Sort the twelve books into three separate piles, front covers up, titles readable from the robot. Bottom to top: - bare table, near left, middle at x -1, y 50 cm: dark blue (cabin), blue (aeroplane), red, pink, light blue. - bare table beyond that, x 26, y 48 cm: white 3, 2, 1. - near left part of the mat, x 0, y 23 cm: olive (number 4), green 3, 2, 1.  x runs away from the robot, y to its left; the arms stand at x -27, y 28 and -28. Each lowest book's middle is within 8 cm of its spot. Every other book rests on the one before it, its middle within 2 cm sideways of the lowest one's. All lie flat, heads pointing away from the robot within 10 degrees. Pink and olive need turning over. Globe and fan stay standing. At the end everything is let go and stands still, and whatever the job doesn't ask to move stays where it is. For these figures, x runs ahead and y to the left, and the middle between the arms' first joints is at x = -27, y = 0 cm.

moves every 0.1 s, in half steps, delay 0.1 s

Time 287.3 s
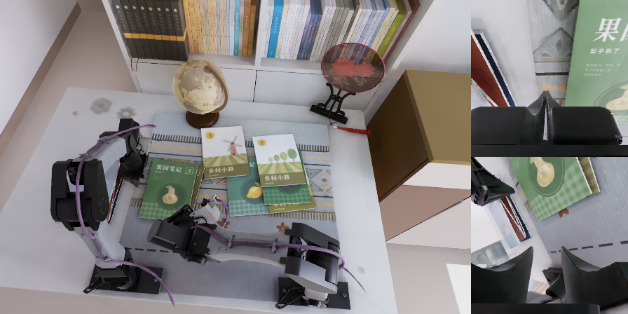C560 R454714317467570563555568453038 L418738358497600508599504488000

L536530478490498498500
L532530477490496498500
L528528478492496501500
L526530476492496501500
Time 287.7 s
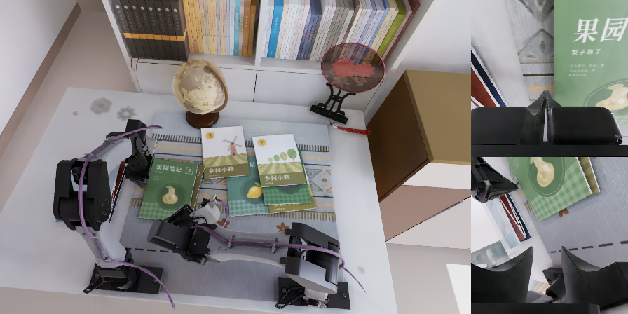C560 R454714317467570563555568453038 L422738357498600508599503487000

L524530476490496500500
L524528478490496500500
L520526479492496501500
L514526478492496501500
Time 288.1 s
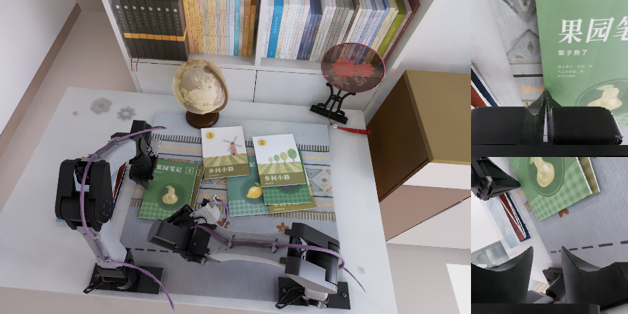C560 R454714317467570563555568453038 L425739357498600508599503487000

L509526479492496501500
L508526479492496501500
L508526479492498501500
L508526479492498501500
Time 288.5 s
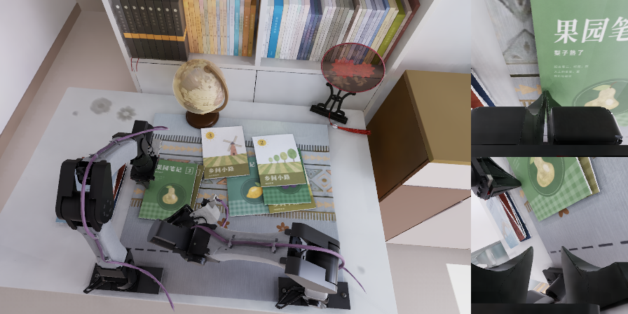C560 R454714317467570563555568453038 L426739357498600508599503488000

L506526479492498501500
L505522483492498501500
L503520482492498501500
L503520484492498501500
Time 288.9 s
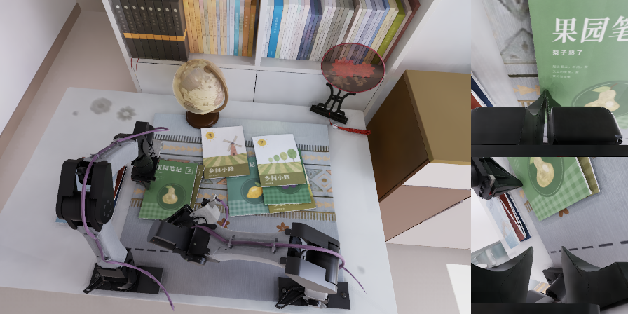C560 R454714317467570563555568453038 L426739356497600508599504489000

L503520484492500501500
L494514485492500499500
L486508486492500499500
L480482487492500499500
L478454488492500499500
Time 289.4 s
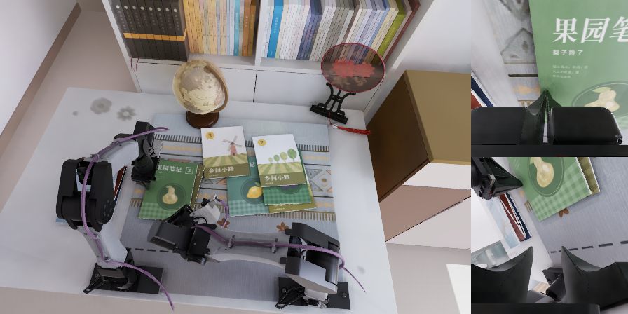C560 R454714317467570563555568453038 L426739355497600506599504489000

L478412500
L483374528511502498500
L488370537517502497500
L490382535519502497500
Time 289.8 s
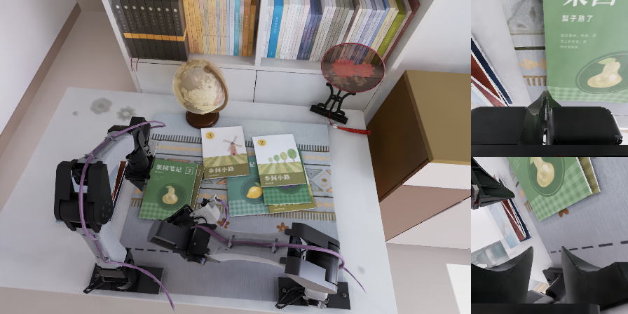C560 R454714317467570563555568453038 L424726352496600498599504489000

L492398527515502496500
L493406519512502498500
L493428519514502498500
L493450519514500498500
